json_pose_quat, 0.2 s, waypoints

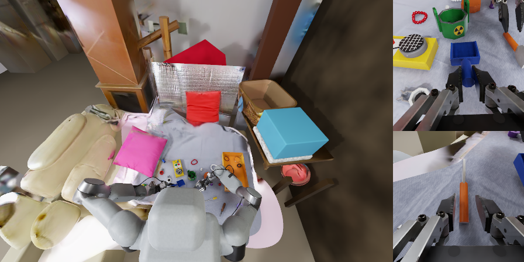R 355 -23 40, -41 71 -57, 85 52 3, 30. L 393 145 67, 41 -70 -59, -86 -51 -1, 15. Camera -60 -49 1330, 65 2 -76, 5 -100 2
{"right": {"position": [0.355, -0.023, 0.040], "rotation": [0.398, -0.427, -0.776, -0.240], "gripper": 0.030}, "left": {"position": [0.393, 0.145, 0.067], "rotation": [0.223, 0.773, -0.444, 0.395], "gripper": 0.015}}

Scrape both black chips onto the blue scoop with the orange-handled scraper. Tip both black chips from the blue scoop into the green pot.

{"right": {"position": [0.356, -0.022, 0.041], "rotation": [0.399, -0.426, -0.775, -0.242], "gripper": 0.032}, "left": {"position": [0.391, 0.147, 0.039], "rotation": [0.222, 0.774, -0.444, 0.392], "gripper": 0.000}}
